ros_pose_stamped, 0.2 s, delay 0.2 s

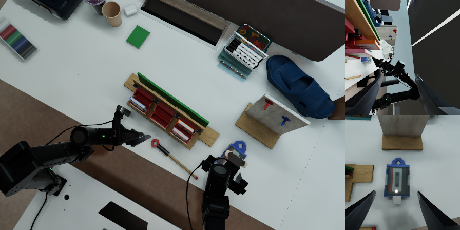R 366 -236 79, 62 -13 -77, -14 -99 5, 87. L 306 65 208, 47 -86 20, -10 17 98, 72. Camera 248 -73 1126, 17 10 -98, 48 -87 0
right_pose: {position: {x: 0.3656, y: -0.2356, z: 0.0787}, orientation: {x: 0.940, y: -0.057, z: 0.334, w: 0.049}}
right_gripper: {position: 0.0866}
left_pose: {position: {x: 0.3055, y: 0.0646, z: 0.2084}, orientation: {x: 0.613, y: 0.156, z: 0.193, w: 0.750}}
left_gripper: {position: 0.0717}

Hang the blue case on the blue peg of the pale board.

right_pose: {position: {x: 0.3907, y: -0.2405, z: 0.0745}, orientation: {x: 0.973, y: -0.057, z: 0.221, w: 0.035}}
right_gripper: {position: 0.0876}
left_pose: {position: {x: 0.3057, y: 0.0646, z: 0.2087}, orientation: {x: 0.612, y: 0.156, z: 0.193, w: 0.751}}
left_gripper: {position: 0.0726}
